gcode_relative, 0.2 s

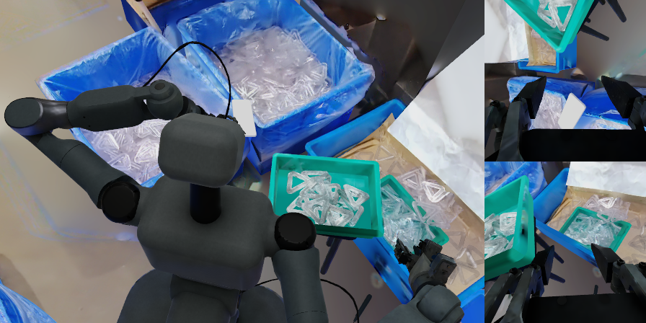R 157 -535 511, 77 7 -63, -10 -97 -23, 51. L 336 14 602, 26 -58 -77, -55 57 -61, 71. Camera -434 -190 1720, 53 13 -84, 23 -97 0

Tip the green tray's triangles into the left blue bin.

T1 G91 G1 X4.7 Y2.1 Z19.7 A1.0 B-0.8 C1.8 S55.2
T2 G91 G1 X-9.2 Y-17.1 Z-2.6 A3.0 B-1.8 C-4.1 S67.4
